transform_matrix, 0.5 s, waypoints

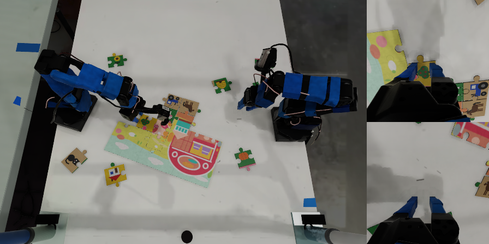R 28 -175 58, 5 20 -98, -3 98 20, 18. L -6 128 26, 0 -3 -100, 92 -39 1, 17. Camera -262 -18 636, 37 2 -93, 8 -100 1
right matrix: -0.998 -0.028 0.048 0.028 -0.017 0.979 0.205 -0.175 -0.053 0.204 -0.978 0.058; gripper: 0.018
left matrix: 0.392 0.920 -0.003 -0.006 0.920 -0.391 -0.034 0.128 -0.032 0.011 -0.999 0.026; gripper: 0.017

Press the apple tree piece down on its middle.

right matrix: -0.999 -0.021 0.049 0.028 -0.010 0.978 0.211 -0.174 -0.052 0.210 -0.976 0.058; gripper: 0.017
left matrix: 0.627 0.779 -0.014 -0.007 0.760 -0.615 -0.209 0.096 -0.171 0.121 -0.978 0.018
